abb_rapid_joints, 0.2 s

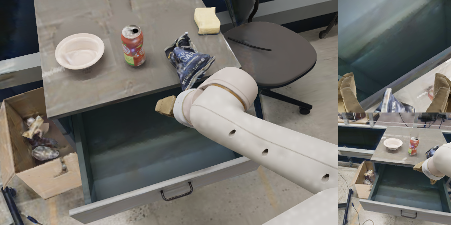R joints -12 -5 34 98 -11 56 -112, 486 -172 53, 49 2 -87, 58 74 34, 109. Camera 171 29 682, 45 -24 -86, -47 -88 0
MoveAbsJ [-11.5,-4.9,33.6,98.0,-10.9,56.2,-111.8], vmax, fine, tool0;
g_MoveTo 108.8;

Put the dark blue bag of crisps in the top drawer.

MoveAbsJ [-7.7,2.2,26.1,83.2,-9.5,65.6,-134.0], vmax, fine, tool0;
g_MoveTo 109.7;
